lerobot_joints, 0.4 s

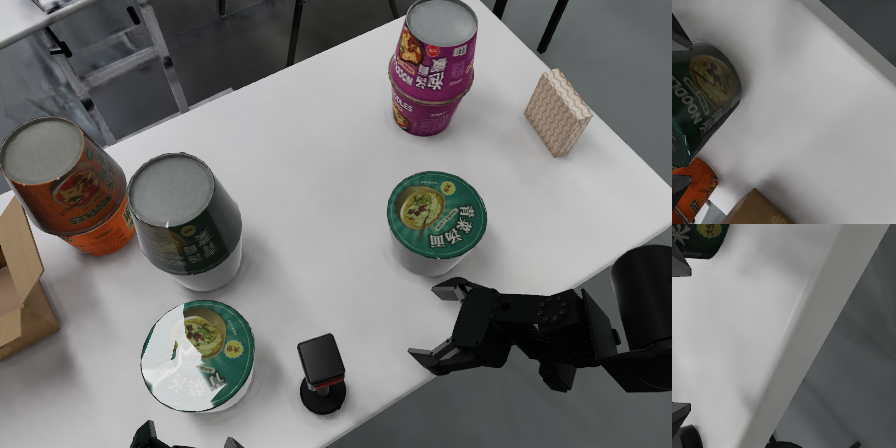R joints -44 -60 87 -113 114 -17 24, 382 -127 43, 54 44 -72, -63 78 1, 88. L joints -52 57 -81 -127 -94 -54 -70, 376 202 114, 66 11 -74, 49 69 53, 88. Camera 234 87 781, 41 -21 -89, -46 -89 0
{"right_j1.pos": -44.3, "right_j2.pos": -59.5, "right_j3.pos": 86.9, "right_j4.pos": -113.0, "right_j5.pos": 113.8, "right_j6.pos": -17.3, "right_j7.pos": 23.6, "right_grip.pos": 82, "left_j1.pos": -51.6, "left_j2.pos": 56.8, "left_j3.pos": -81.3, "left_j4.pos": -127.5, "left_j5.pos": -93.7, "left_j6.pos": -54.1, "left_j7.pos": -69.7, "left_grip.pos": 83}

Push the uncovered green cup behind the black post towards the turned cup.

{"right_j1.pos": -44.7, "right_j2.pos": -57.4, "right_j3.pos": 86.6, "right_j4.pos": -111.9, "right_j5.pos": 113.3, "right_j6.pos": -18.0, "right_j7.pos": 24.4, "right_grip.pos": 82, "left_j1.pos": -50.6, "left_j2.pos": 57.8, "left_j3.pos": -81.3, "left_j4.pos": -128.0, "left_j5.pos": -92.5, "left_j6.pos": -53.4, "left_j7.pos": -73.3, "left_grip.pos": 82}
